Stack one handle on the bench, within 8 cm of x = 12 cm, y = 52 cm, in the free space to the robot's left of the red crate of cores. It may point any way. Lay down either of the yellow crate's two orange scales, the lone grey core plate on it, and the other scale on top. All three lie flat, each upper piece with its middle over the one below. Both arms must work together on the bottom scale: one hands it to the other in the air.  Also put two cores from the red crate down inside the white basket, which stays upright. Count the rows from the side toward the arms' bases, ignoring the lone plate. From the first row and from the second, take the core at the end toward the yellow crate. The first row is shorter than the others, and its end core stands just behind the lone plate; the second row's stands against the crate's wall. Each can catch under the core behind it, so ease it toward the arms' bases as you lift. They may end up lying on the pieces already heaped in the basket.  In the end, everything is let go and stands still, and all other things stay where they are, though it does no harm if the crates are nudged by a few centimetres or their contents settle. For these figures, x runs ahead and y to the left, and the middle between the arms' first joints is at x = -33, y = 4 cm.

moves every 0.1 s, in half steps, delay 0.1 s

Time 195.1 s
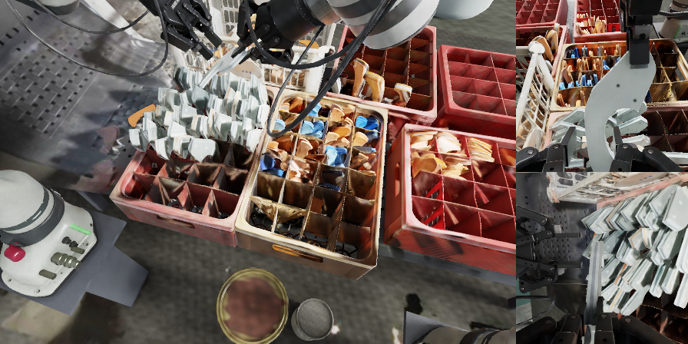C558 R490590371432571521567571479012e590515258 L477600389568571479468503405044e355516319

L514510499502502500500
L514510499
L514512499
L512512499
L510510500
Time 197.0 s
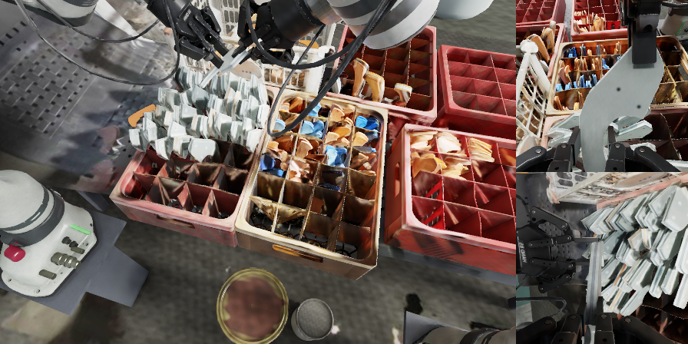C558 R490591371432571522567571479012e590515258 L482605387567571479467504406032e360515321

R496500499498500500520
R498500500500500500519
R506502509502502500510 L501500496
R527486502
R544466496
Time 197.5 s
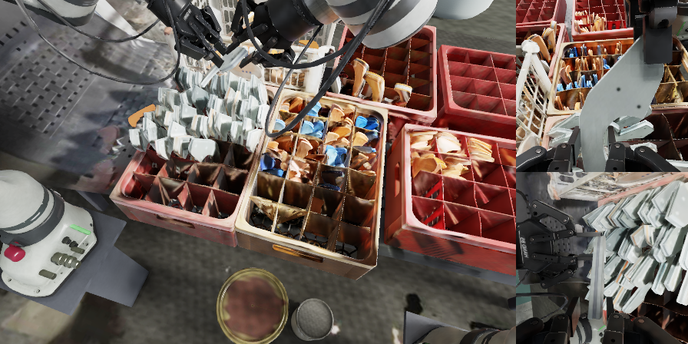C558 R489590370432570521567571479032e590515258 L482605388567571479467504406032e360515321

R560450486 L488502501497492503490
R560454484500500498500 L476504503495486505490
R541476493 L478502501497488505490
R542498484498502490518 L467502499496482509490
R549514472496502482518 L456506504493472514490
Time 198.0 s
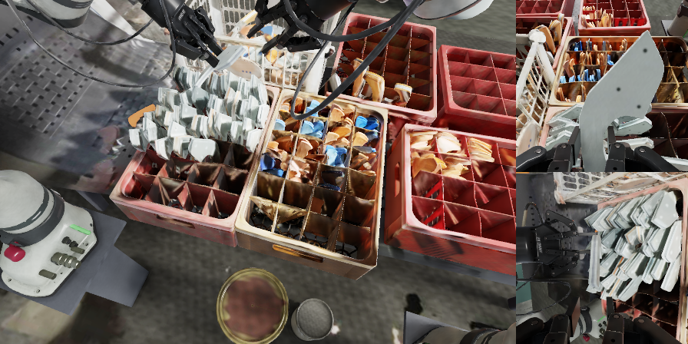C558 R499579367432571520568571479032e591514246 L479605389567572482473501404032e358515319

R556528458494502475514 L442508505493468516490
R548538460492502475500 L441506503491468514490
R541554464492502473500 L442508507491468516490
R543550465494502473500 L444508507491468516490
R542544462494502473500 L444508505491466516490
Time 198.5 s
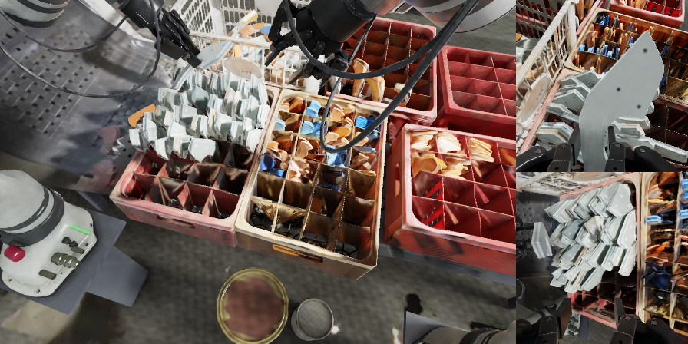C558 R510589355449585515581553475050e589514236 L465608391560580495505490401032e352517309

R542544462494502475500 L441508503491466516490
R543548463492502475500 L442508505491468516490
R545546465494502475500 L442506505491468516490
R543544463494502475500 L442508507491466516490
R541544462494502475500 L444508505491466516490
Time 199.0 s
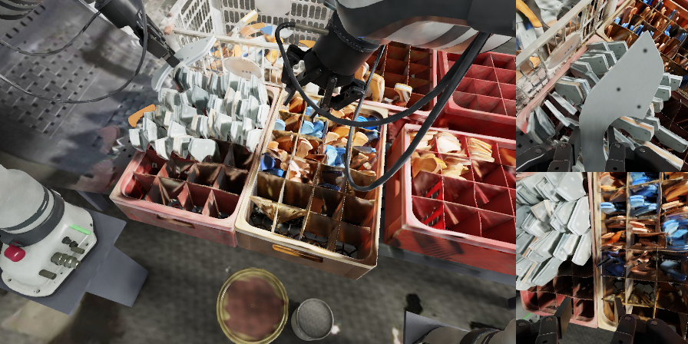C558 R519599345467594509590534473050e588516230 L451610393550587503533484407032e351518299

R541546462494500473500 L442508505491468516490
R541546466494500475500 L442508505491468516490
R539548466495502477500 L442508507491466516490
R538552469495502479500 L444508505491466516490
R533556474496502481500 L444506505491468516490
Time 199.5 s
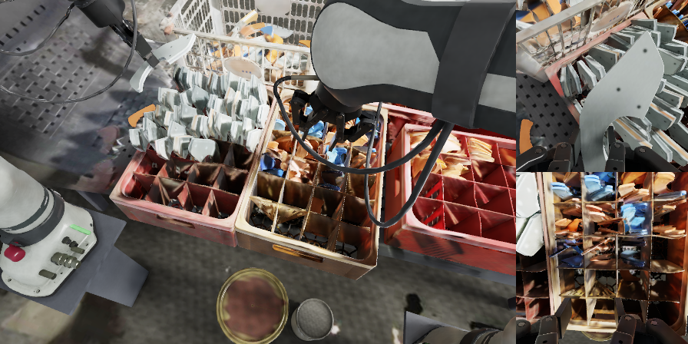C558 R529612333491600502595509471050e585517226 L436612396534594508565483426032e356519290

R528558477496500482500 L442506505491468516490
R523564484497500486500 L443510509489468517490
R518568490499500488500 L443516509489468517490
R516572496500502492500 L447530512491468516490
R512570499501502494500 L450542514493470516490
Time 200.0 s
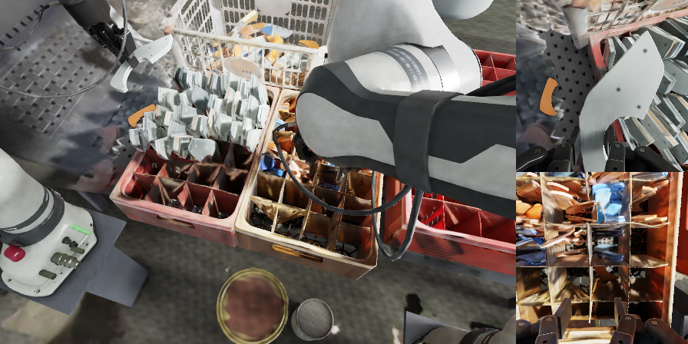C558 R534626326504600498596496471050e584517227 L423615397521598507584486447032e361519287

R505572505 L456552514493474514490
R504572507 L463556517494478512490
R502570508 L469560517496482509490
R504564507 L473562515496484509490
R500536508 L474564514496484509490
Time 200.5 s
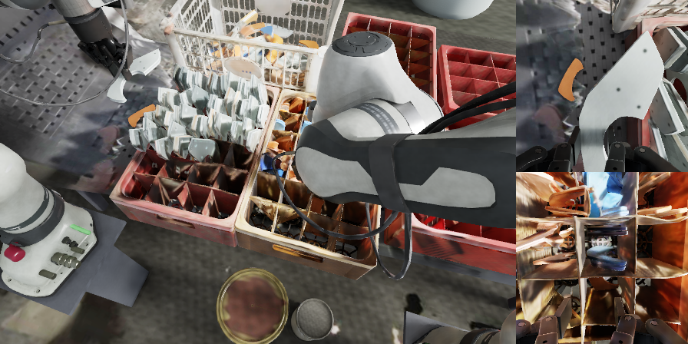C558 R536646325507600497595493471050e584515239 L411629401508600504595494470032e369516295

R499512506 L479562515498486509490
R501496506 L488538511499494504490
L490532509498494502490
L488530509499492504490
L486540509499492504490
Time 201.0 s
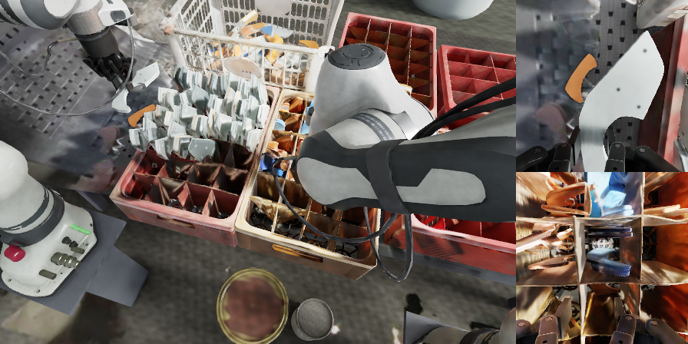C558 R535648325507600498595493471050e584515243 L407641403503600501598497480032e374514305

L492528508
L493516504500498502490
L492514502500498502490
L493520504498496502490
L495518505
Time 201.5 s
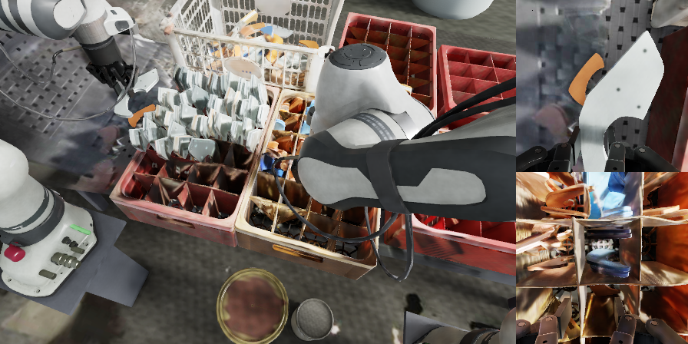C558 R536649326506600498595493470050e584515243 L405647404502600500599499483032e376513311

L495514505500498502490
L495512503501498504490
L492514502
L497510503500498502490
L498504502
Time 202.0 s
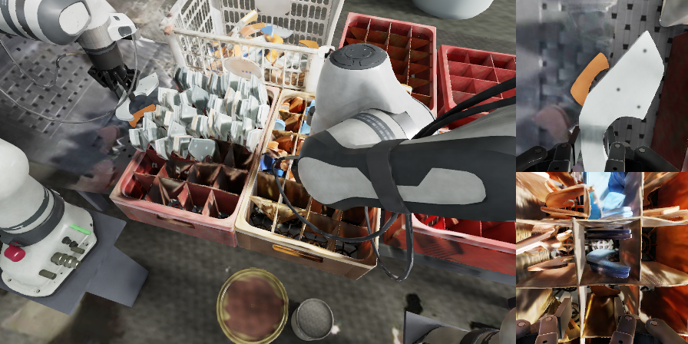C558 R536649326506600498595493470050e584515243 L404651405500600500599500485032e377513315

hold
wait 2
L488518509
L475536518
L465556526
L466556530
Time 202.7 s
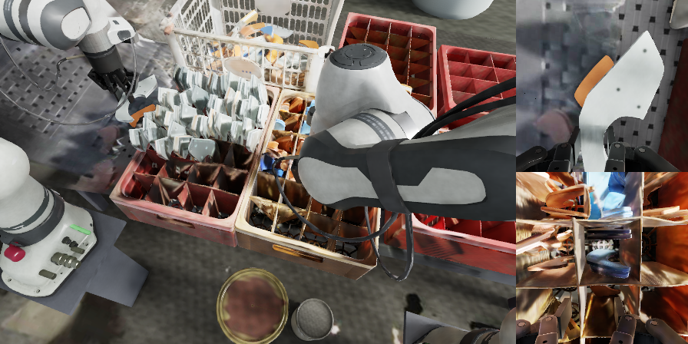C558 R536649326506600498595493470050e584515243 L401656407500600500599500486032e378514321

L468552530
L469550526500502500490
L481532515
L492530508
L495528505
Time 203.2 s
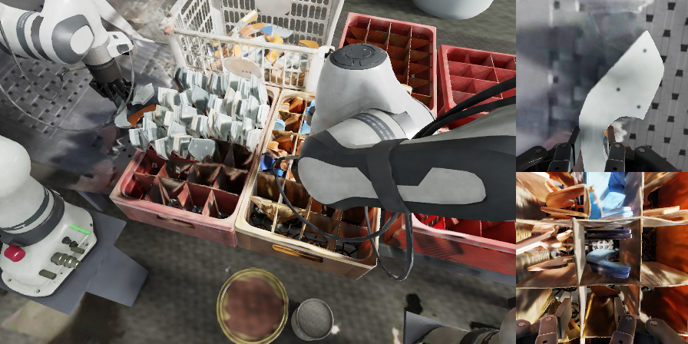C558 R536649326506600498595493470050e584515243 L394667413500600500599500486032e380516335

L495532505
L495528505
L498520502
L498520500
L498518500
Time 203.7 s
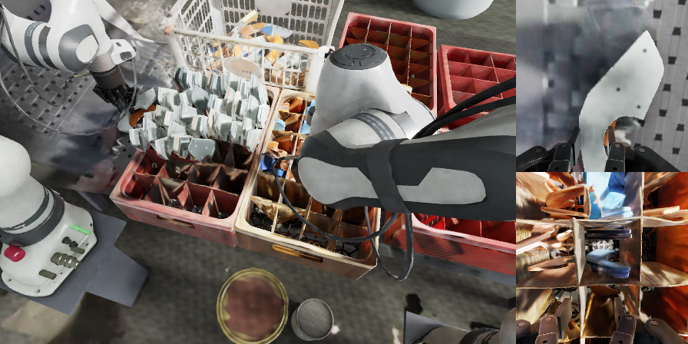C558 R536649326506600498595493470050e584515243 L394674413500600500599500486032e381518342

L498512502
L498510502
L498512500
L498512500
L498510500
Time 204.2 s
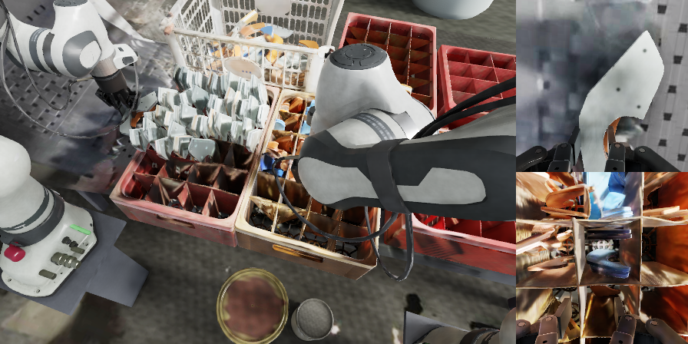C558 R536649326506600498595493470050e584515243 L394677413500600500599500486032e382520345

L498510502
L498508502
L498504502
hold
hold
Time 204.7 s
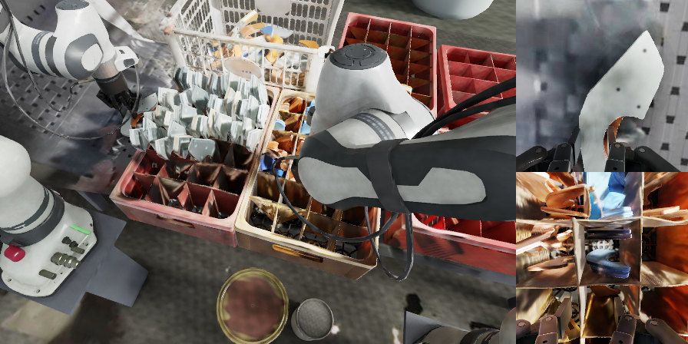C558 R536649326506600498595493470050e584515243 L394679413500600500599500486032e382520347

hold
hold
hold
L500500500500502500514
L500500500500502500512
L500500500500500500512
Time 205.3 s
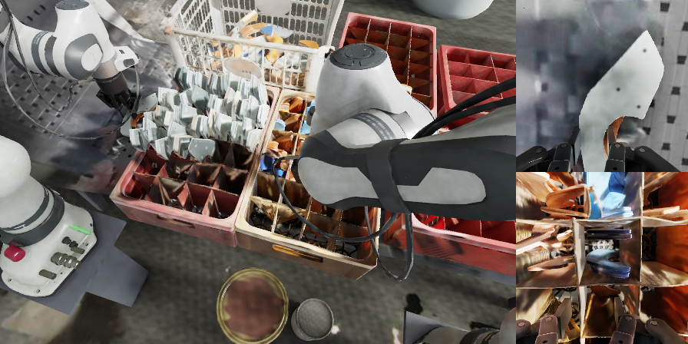C558 R536649326506600498595493470050e584515243 L394679414500600500599500485035e382520347

L500500498500500500506
L500482498
L500466498
L499444494
L498436490
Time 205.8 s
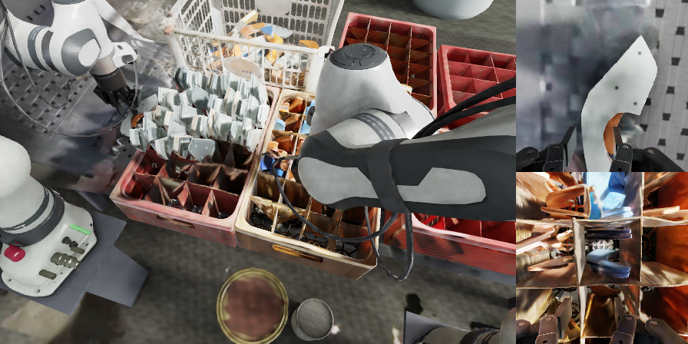C558 R536649326506600498595493470050e584515243 L394674414500600500599500485044e381519342

L494420485
L494406481
L494414481
L496432484
L500472492
